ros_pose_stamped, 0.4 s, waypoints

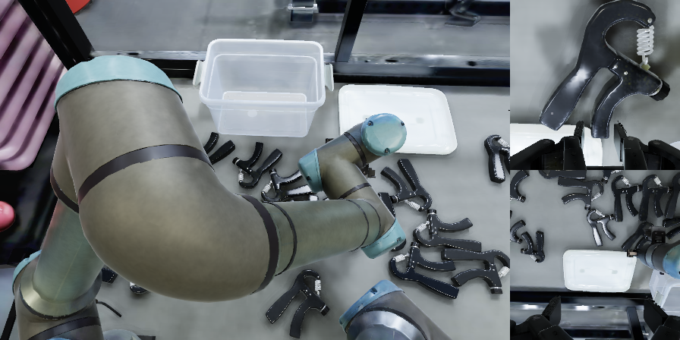R 373 -373 433, 47 -2 -88, 1 100 -2, 88. L 548 -206 34, 47 -2 -88, 4 100 0, 35. Camera 75 1 765, 47 5 -88, 5 -100 -2
right_pose: {position: {x: 0.3733, y: -0.3734, z: 0.4327}, orientation: {x: 0.001, y: 0.970, z: -0.009, w: 0.244}}
right_gripper: {position: 0.0876}
left_pose: {position: {x: 0.5482, y: -0.2056, z: 0.0344}, orientation: {x: 0.018, y: 0.970, z: -0.007, w: 0.242}}
left_gripper: {position: 0.0352}

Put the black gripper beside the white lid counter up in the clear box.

left_pose: {position: {x: 0.5498, y: -0.2047, z: 0.0222}, orientation: {x: 0.019, y: 0.970, z: -0.005, w: 0.241}}
left_gripper: {position: 0.0351}
